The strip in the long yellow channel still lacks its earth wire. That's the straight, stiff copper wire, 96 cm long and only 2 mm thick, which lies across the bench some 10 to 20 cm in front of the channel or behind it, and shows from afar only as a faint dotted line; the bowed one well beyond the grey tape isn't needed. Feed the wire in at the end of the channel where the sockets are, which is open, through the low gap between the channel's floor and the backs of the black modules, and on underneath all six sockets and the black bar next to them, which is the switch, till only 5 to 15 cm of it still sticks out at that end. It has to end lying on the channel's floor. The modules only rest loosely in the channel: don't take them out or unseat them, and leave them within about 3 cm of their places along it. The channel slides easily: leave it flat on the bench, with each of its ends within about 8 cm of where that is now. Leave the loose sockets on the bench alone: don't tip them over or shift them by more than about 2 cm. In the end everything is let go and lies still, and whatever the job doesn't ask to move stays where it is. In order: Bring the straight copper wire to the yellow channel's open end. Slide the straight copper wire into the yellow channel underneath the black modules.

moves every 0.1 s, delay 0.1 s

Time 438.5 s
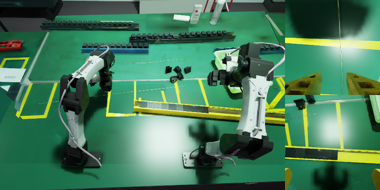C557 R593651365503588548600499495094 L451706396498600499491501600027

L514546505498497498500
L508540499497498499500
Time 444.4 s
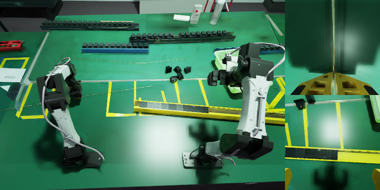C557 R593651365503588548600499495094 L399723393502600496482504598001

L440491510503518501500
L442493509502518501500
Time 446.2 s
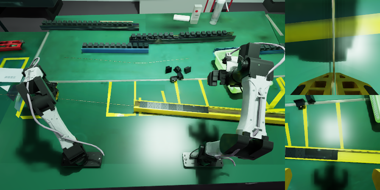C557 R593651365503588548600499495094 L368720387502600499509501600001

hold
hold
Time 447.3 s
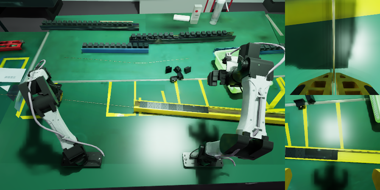C557 R593651365503588548600499495094 L374723387500600502509498600002

L518502495498498504500
L519500497499498504500
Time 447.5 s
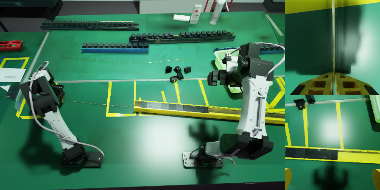C557 R593651365503588548600499495094 L377724386500600501509499600002

L527500496499498504500
L536500494498498504500
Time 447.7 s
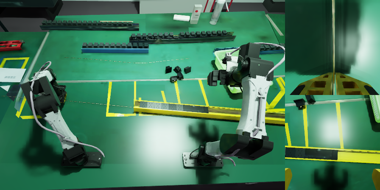C557 R593651365503588548600499495094 L380724386499600501509499600002

L547501492498498504500
L554501492499498504500
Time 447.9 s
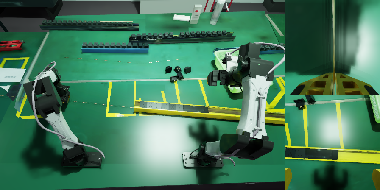C557 R593651365503588548600499495094 L386724385498600501510499599002

L557501491499497504500
L558501491499496504500
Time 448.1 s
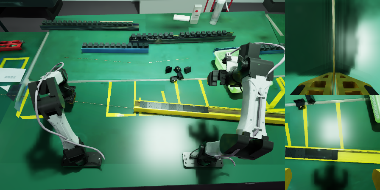C557 R593651365503588548600499495094 L396724384498600501512499599002

L557502490499495504500
L556503490499494503500
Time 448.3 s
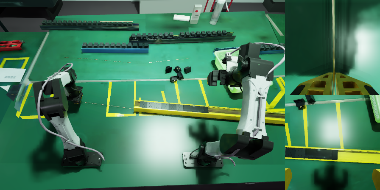C557 R593651365503588548600499495094 L406724383497600501513500599002

L556503489499494504500
L556503490499494504500
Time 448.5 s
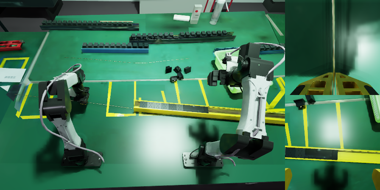C557 R593651365503588548600499495094 L416724382497600500513500599002

L557502490500494504500
L557502489500493504500
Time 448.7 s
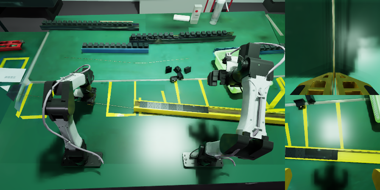C557 R593651365503588548600499495094 L426724381496600500513500599002

L557502488500493504500
L557502487500493504500
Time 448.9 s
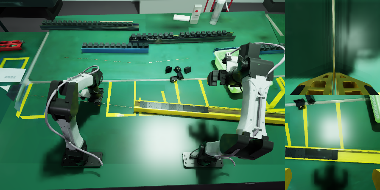C557 R593651365503588548600499495094 L437724380496600501514500599002

L557502490500493504500
L557502492500493504500
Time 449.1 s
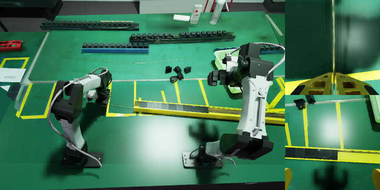C557 R593651365503588548600499495094 L447723378496600501513499599002

L552505494500494504500
L546510492498494505500
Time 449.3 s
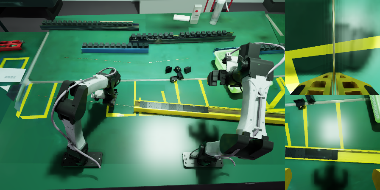C557 R593651365503588548600499495094 L458721378496600503513498599002

L532511493497494505500
L523510495498494505500
